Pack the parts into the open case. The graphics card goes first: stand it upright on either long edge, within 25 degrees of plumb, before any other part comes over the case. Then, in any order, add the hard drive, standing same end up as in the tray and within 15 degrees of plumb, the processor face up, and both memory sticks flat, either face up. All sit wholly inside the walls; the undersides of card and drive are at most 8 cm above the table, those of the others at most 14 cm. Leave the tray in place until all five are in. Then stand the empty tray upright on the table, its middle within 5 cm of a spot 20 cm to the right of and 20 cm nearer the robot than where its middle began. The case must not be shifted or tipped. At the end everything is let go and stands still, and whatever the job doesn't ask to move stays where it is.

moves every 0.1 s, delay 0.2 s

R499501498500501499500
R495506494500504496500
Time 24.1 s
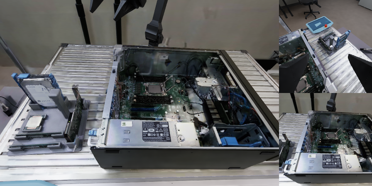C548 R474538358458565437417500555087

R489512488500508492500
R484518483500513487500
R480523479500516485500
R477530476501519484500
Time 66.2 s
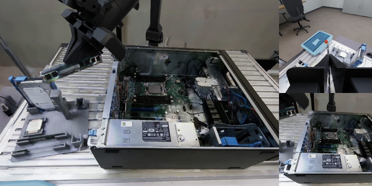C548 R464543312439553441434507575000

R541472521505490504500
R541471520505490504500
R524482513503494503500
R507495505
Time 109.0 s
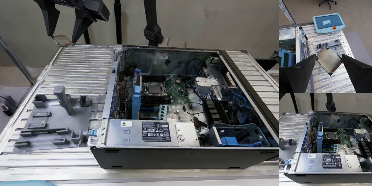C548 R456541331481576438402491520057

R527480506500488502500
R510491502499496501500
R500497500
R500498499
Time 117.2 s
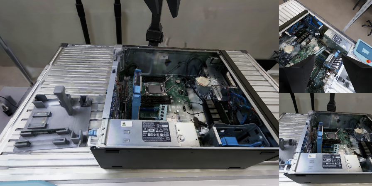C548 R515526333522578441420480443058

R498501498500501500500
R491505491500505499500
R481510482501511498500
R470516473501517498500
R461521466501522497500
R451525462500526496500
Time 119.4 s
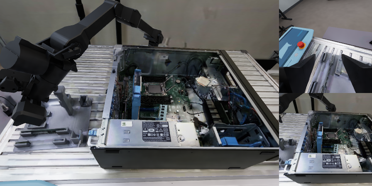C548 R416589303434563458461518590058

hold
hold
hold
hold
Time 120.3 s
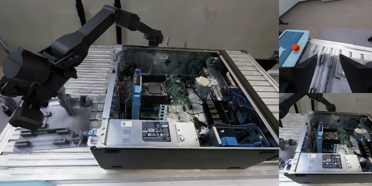C548 R416593303432562462467520592051

R504511498500503499495
R504510498500503499495
R504510499500502499495
R504509499500502500495
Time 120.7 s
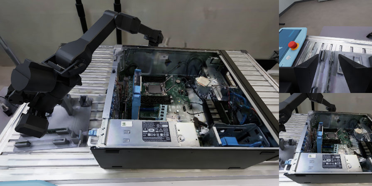C548 R418597302430563466472520594039

R502507499500502500495
R501506499500501500495
R500506500500501499495
R501507500501501499495
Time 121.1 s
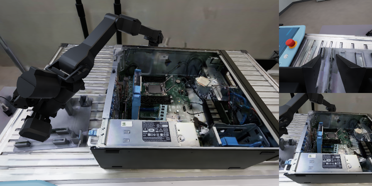C548 R419600302429563467474520595031

R501506500500501499505
R500506500500500500495
R501506499
R501505499
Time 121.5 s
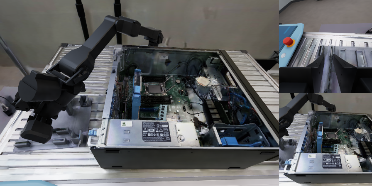C548 R419602302430564469475520595020

R500504500501500499500
R500504500
R500504501500501499500
R500505501
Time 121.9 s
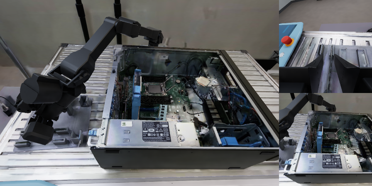C548 R419604302430564468475520595023

R500506501
R500505501
R500505501500501499500
R500505501
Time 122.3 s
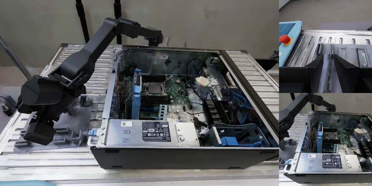C548 R420606302430565469476520595023

R499504501
R500503501500501499495
R500501500500501499495
R500500500500500500495
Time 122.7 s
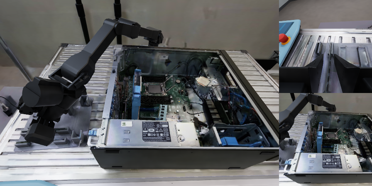C548 R420607302430565470477520595022

R500501500500500500495
R500501500500500500495
R500500500500500500495
R500501500501500500495
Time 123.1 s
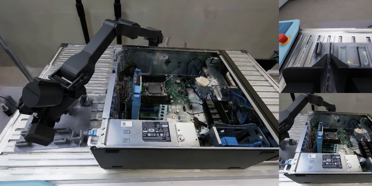C548 R420607302431565470478520595008

hold
hold
hold
hold
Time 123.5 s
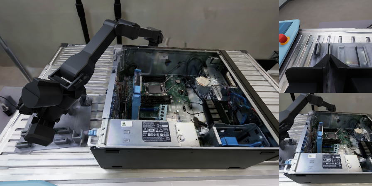C548 R419607302430566471478520596002

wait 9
R500497500
R501494500
R500492500500499501500
R500490500
R500488500
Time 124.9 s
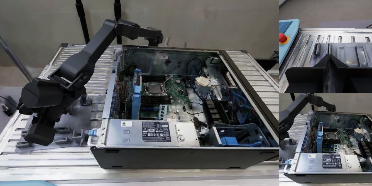C548 R420607303431566471478519596002

R499486499
R499490499
R499492499
R499495500
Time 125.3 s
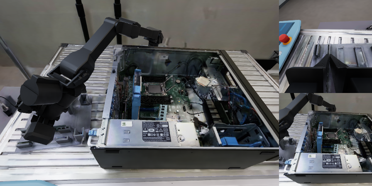C548 R420605302431566470477519596001

R499495500
R499494499
R499494499
R499497500
hold
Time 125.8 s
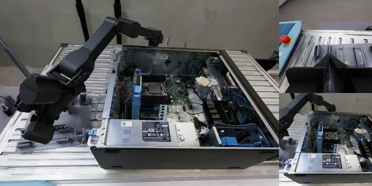C548 R420604302431566470477519595001

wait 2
R500499499501499501500
R501500499502498502500
R500500500502497502500
R500500500502497502500
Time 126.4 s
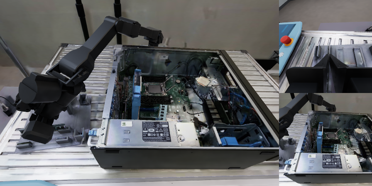C548 R420603302430565470476518595001

R500501499503497502500
R500501499503497502500
hold
hold
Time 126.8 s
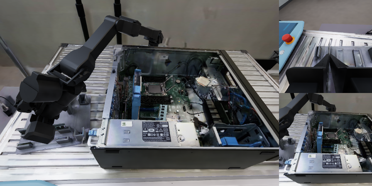C548 R420603302430564469472515595001

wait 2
R500498501
R500495501
R500493500500498500500
R498492500500497500500
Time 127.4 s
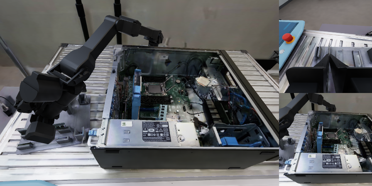C548 R420602302430564469470514595001

R498495500
R499498500
hold
R502503499
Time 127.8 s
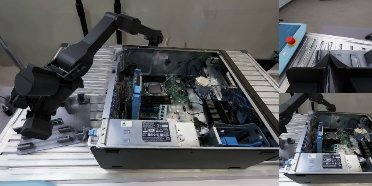C548 R419599302430563467468514594001

R501503500
R501503500
hold
hold
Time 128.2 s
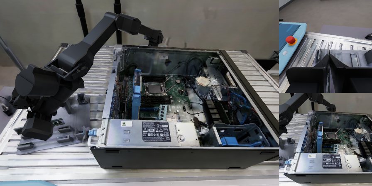C548 R419599302430564467468514594001

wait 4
R498487500499497500500
R495474502499493500500
R501462507500494500500
R507455512
R521456515501503500500
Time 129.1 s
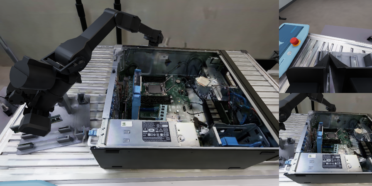C548 R418593302433564463463515592000

R530456517501508500500
R535457516500505500500
R535456514499499500500
R538460509499493502500
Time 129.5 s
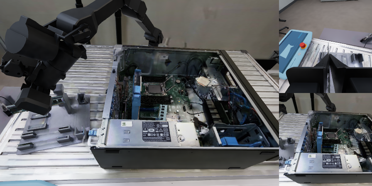C548 R427575308431564466467514593000

R543463505499491504500
R548467502498490504500
R548467501498489504500
R548467502499488504500
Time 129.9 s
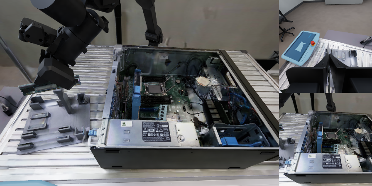C548 R443558310432561459459515590000

R548468501499487504500
R548468501498487504500
R548468501498488504500
R548468501498488504500
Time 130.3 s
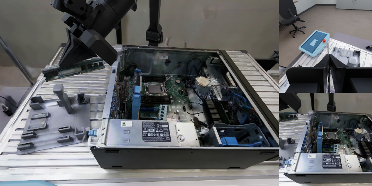C548 R462545310437556446443514581000

R549467501498487504500
R548467501498487504500
R548467501498488503500
R548467501498488503500
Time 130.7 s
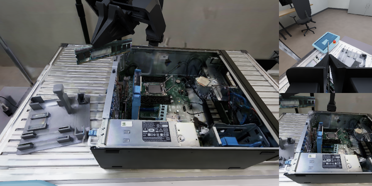C548 R481531309445551434429513570000

R547467502498488504500
R528481502499493503500
R509493501
hold
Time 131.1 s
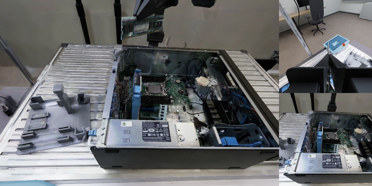C548 R500518309454546424418511557000

hold
hold
hold
R508500501503497502500
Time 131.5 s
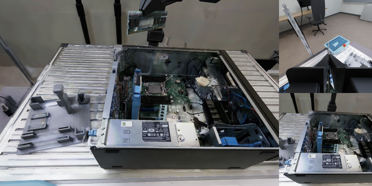C548 R500517309454546424418510556000

R525496505508489508500
R544491512513481514500
R554489518516476518500
R550491520515477517500
R533493515509484512500
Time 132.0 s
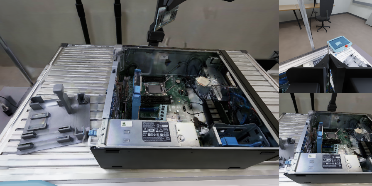C548 R513515312462551423409493541000

R513497507504493505500
R502500502
hold
hold
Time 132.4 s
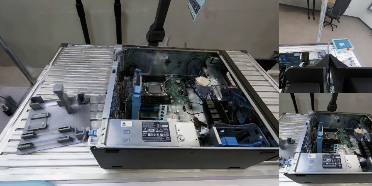C548 R524513316470555422405477521000

hold
hold
R501502498
R501507495
R501516491501500501500
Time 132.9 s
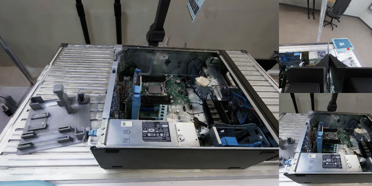C548 R524513316470556423405477521000

R502525488502500501500
R502533487503500501500
R503540486503500501500
R502547487503500501500
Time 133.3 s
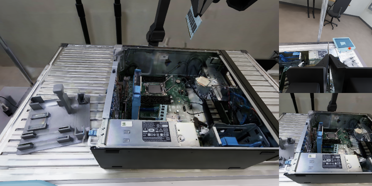C548 R525520313469557424405476521000

R502552491504500501500
R501557495504500501500
R500559499504500501500
R500559503503499501500
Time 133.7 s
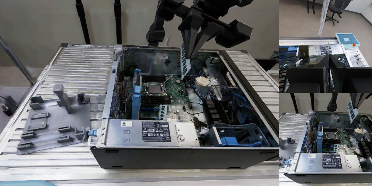C548 R525540309469560426405474519000

R499557508504499501500
R498554512503500501500
R497550514503500501500
R497544515503500501500
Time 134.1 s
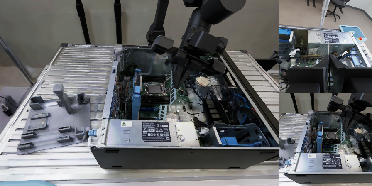C548 R525563311468563429406472517000

R497534514
R498524511502500500500
R498515507
R500505503
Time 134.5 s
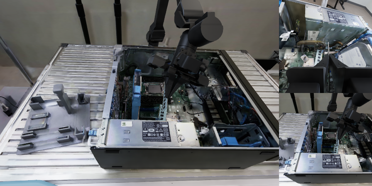C548 R524578317468565431406471516000

hold
hold
hold
hold
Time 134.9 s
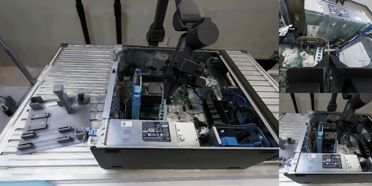C548 R524581319468566432406471516000

R499505497
R499510493
R500513491
R501510494
R501509494
R500511493
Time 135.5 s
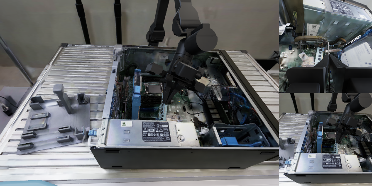C548 R524585316468566432406471516000

R500513491
R500509494
R500509495499499501500
R500509494
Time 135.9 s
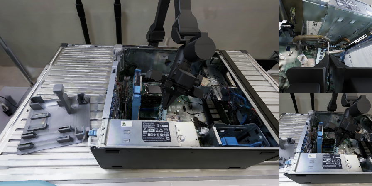C548 R524589314468566432406471516000

R500511494
R500509495
R500506496
R501506496
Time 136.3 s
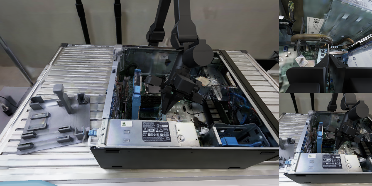C548 R524592312468565431406470516000

R501507496
R500507496
R500506496
R501505496
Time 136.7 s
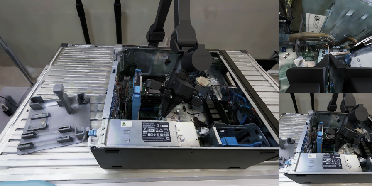C548 R524595311468565431406470516000

R500504497
R500504497499499500500
R501505498
R501504499
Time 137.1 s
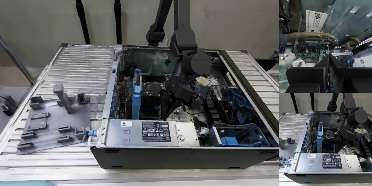C548 R524597309468565431406470516000

R500503499
R500505499
R500504499
R501505499
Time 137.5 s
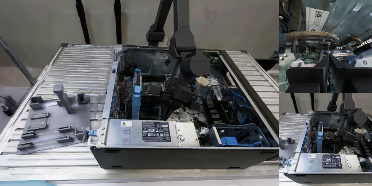C548 R524598309469564430406470515000

R500505499
R500505499
R501505498
R501505498
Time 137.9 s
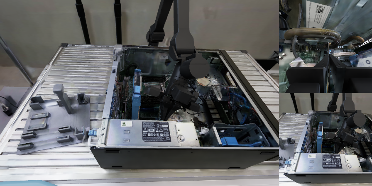C548 R524600309468565431406470515000

R501503499
hold
hold
hold
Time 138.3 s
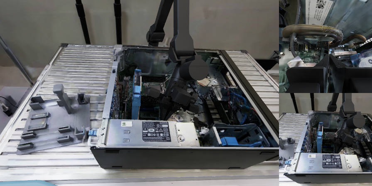C548 R524601309468565431406470515000

hold
R500500499500500500540
R500500499500500500540
R500499499500500500537
